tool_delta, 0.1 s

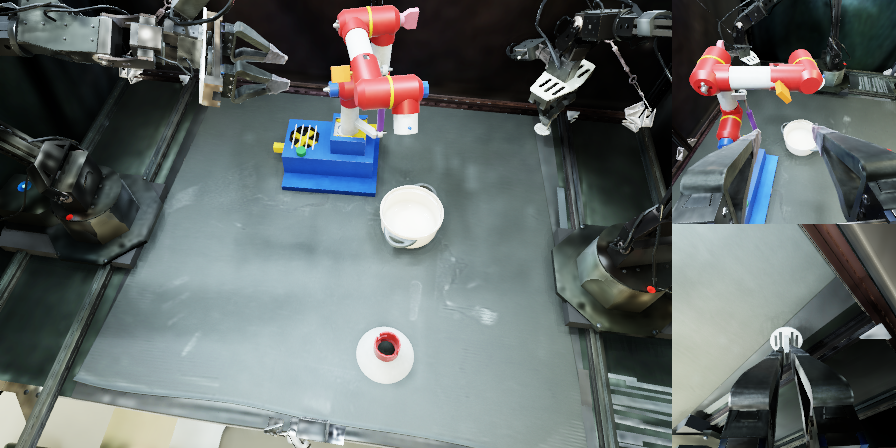R 428 712 709, 0 100 -1, 79 1 62, 4. L -84 431 529, 95 30 12, 13 -2 -99, 48. Camera 777, -1 84 54, 100 2 0

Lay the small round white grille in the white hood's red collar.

R485453486499501502496 L500500500
